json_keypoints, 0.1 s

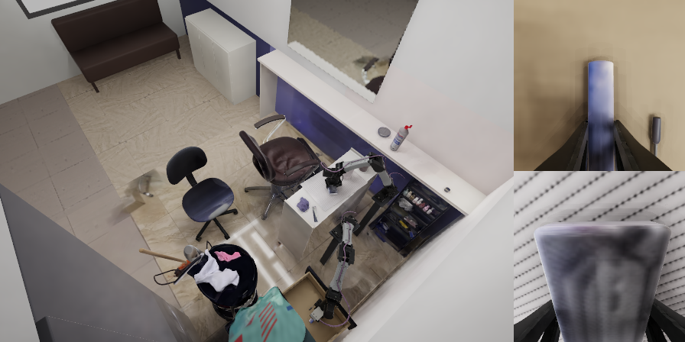R 290 55 290, 1 1 -100, -52 -86 -1, 66. L -285 751 182, -3 46 -89, 100 8 0, 21. Camera -263 1209 2139, 45 -35 -82, -61 -79 0
{"right": {"points": [289.1, 53.6, 410.4, 312.3, 91.9, 291.0, 268.0, 18.2, 289.7]}, "left": {"points": [-281.1, 695.3, 288.4, -264.7, 752.3, 182.1, -305.2, 749.2, 182.0]}}

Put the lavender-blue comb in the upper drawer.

{"right": {"points": [289.1, 53.6, 410.4, 316.3, 98.4, 291.1, 264.1, 11.6, 289.6]}, "left": {"points": [-280.9, 695.3, 288.4, -257.4, 752.9, 182.1, -312.4, 748.6, 182.0]}}
